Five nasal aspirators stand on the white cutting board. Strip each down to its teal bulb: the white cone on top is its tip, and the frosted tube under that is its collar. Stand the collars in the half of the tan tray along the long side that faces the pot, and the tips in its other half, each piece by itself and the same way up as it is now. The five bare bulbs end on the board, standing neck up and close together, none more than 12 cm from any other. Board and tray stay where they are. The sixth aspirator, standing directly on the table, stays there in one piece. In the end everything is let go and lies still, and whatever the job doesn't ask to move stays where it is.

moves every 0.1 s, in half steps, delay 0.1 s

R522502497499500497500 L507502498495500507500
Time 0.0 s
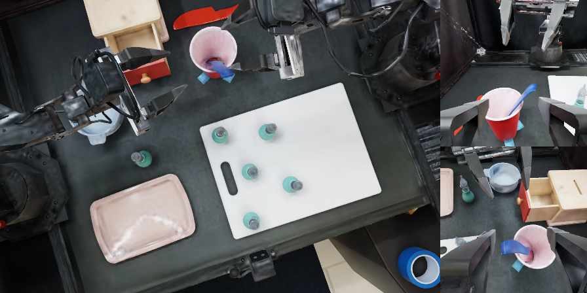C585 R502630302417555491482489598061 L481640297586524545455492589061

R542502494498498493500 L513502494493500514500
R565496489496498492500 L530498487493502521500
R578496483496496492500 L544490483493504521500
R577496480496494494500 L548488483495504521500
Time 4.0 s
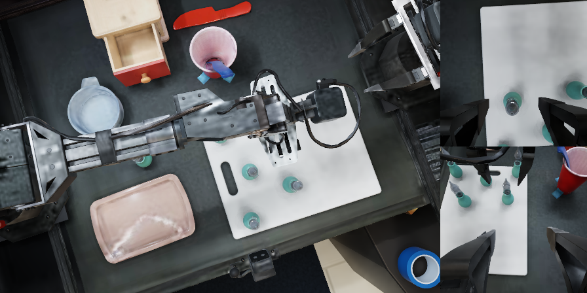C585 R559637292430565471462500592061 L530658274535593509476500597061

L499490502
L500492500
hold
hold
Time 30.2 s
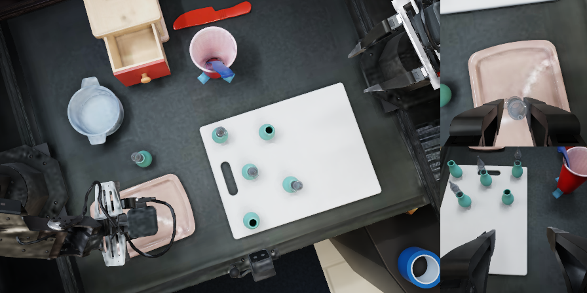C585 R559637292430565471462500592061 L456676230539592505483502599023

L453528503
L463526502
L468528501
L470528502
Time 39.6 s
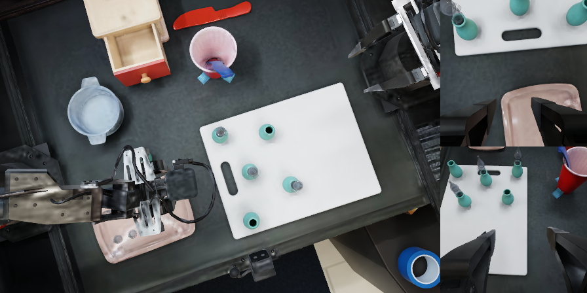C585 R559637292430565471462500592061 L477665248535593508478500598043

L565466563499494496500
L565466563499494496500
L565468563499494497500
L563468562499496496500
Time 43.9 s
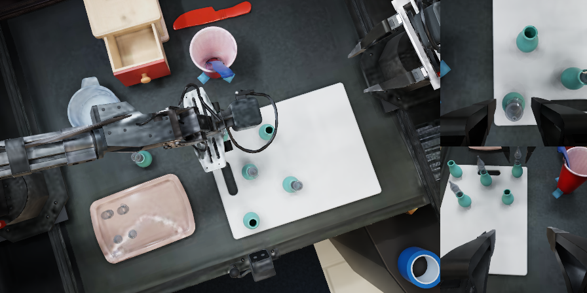C585 R559637292430565471462500592061 L502670273538592510472501596043

L491516497
L491516497
L493512495
L496506499
L496504499
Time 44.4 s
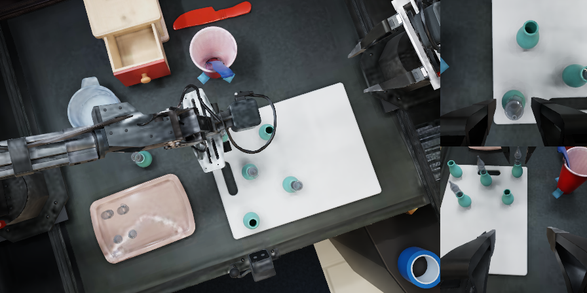C585 R559637292430565471462500592061 L501672273536593510472501596043

hold
hold
hold
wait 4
L502498501501500498468
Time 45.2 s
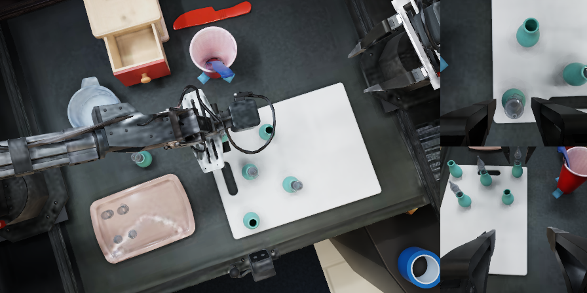C585 R559637292430565471462500592061 L500672273536593509472501596043

L502500501500500500468
L500500500500500500480
L500500500500500500492
L500500500500500500492
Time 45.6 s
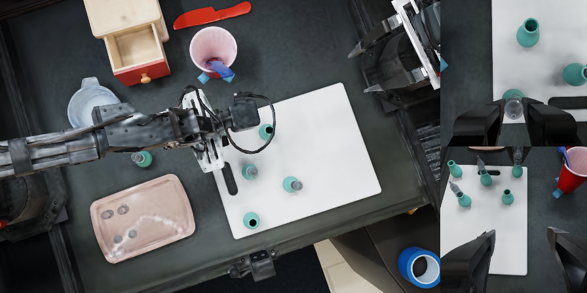C585 R559637292430565471462500592061 L500672273536593509472501596019

L500500500500500500492
L500488500
L500476500
L502452501
L506430502
L493436489
L477456475
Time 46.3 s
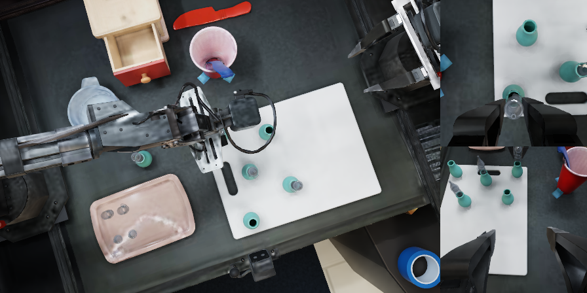C585 R559637292430565471462500592061 L499666272535593509472501596019

L458480458
L446498447
L444506447
L444510449
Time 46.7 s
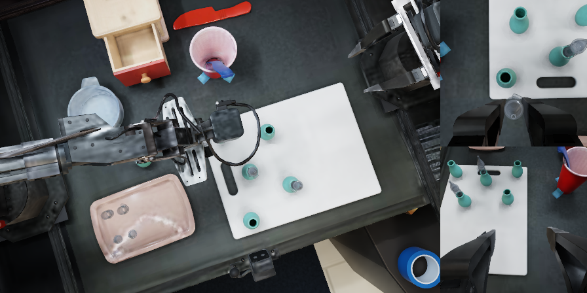C585 R559637292430565471462500592061 L490665265536593509472501596019

L442514448
L441516445
L441520445
L438524447
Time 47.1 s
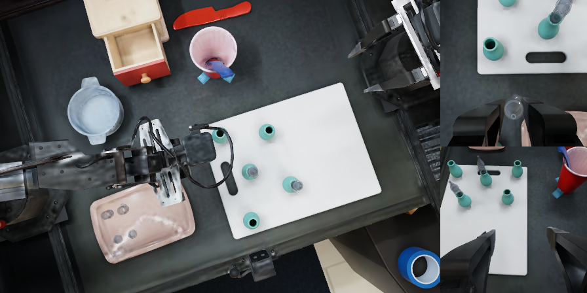C585 R559637292430565471462500592061 L480668255536593510471501596019

L440526447
L440528447
L440530447
L439532449
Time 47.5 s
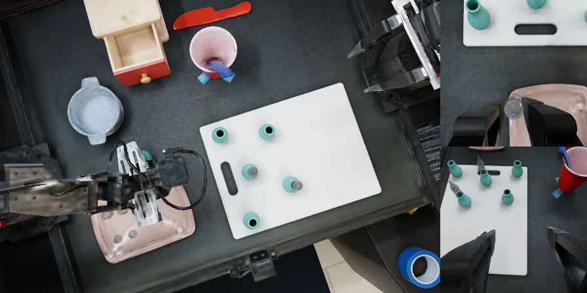C585 R559637292430565471462500592061 L469672246537593510471502596019

L441536452
L446536456
L454534463
L467526474
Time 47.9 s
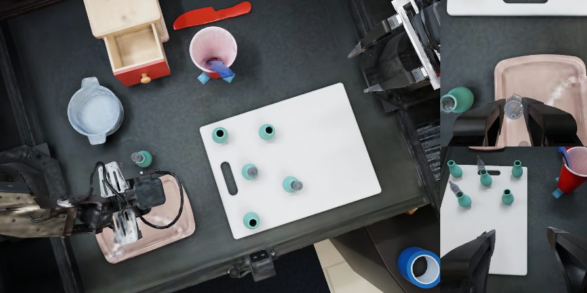C585 R559637292430565471462500592061 L460677238537592510471502596019

L475524481
L478524484
L477526486
L482522485
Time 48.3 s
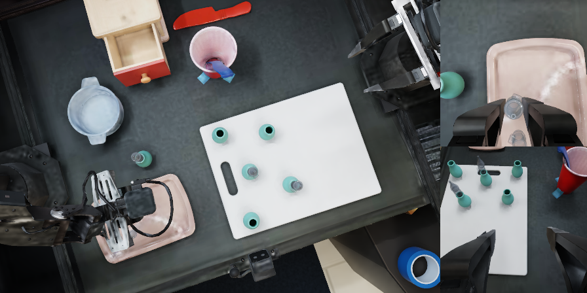C585 R559637292430565471462500592061 L456680235538592510471502596019

L484520490
L487518494
L489522496
L490524499
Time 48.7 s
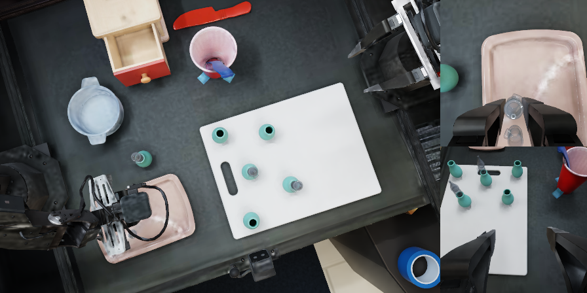C585 R559637292430565471462500592061 L455682234538592510471502596019

L492526499
L492522499
L492518499
L492514499
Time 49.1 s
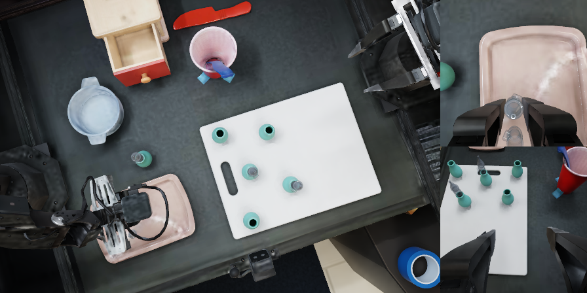C585 R559637292430565471462500592061 L454684233538592510471502596019

L494512500
L493510502
L494510500
L494508500
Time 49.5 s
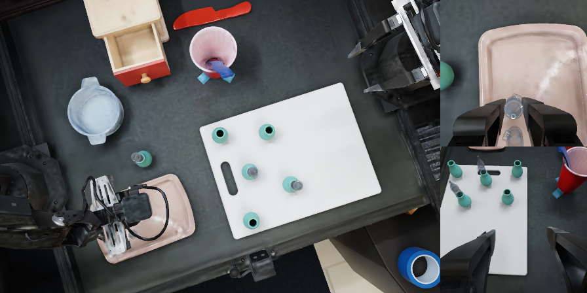C585 R559637292430565471462500592061 L454685233537592510472501596019

L496504501
hold
hold
hold
L500500500500500500514
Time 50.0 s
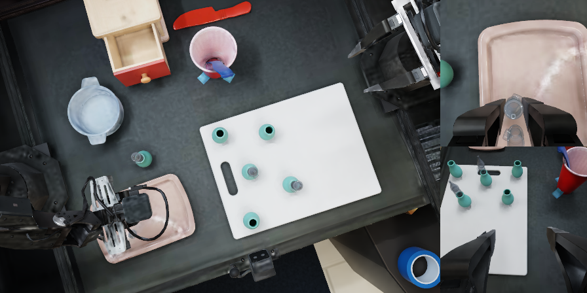C585 R559637292430565471462500592061 L454685233537592510472501596019

L500498500500500500513
L498478499500500500509
L494460498
L499464497
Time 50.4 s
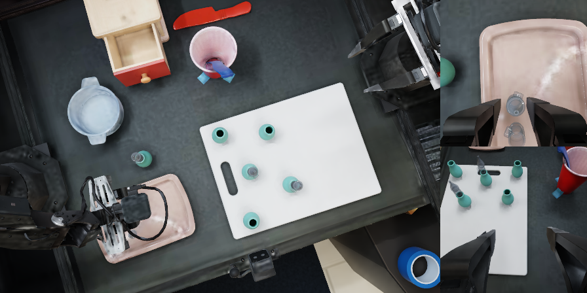C585 R559637292430565471462500592061 L452683234535593511472500596032

L506478496
L510488497
L510490495
L512490496
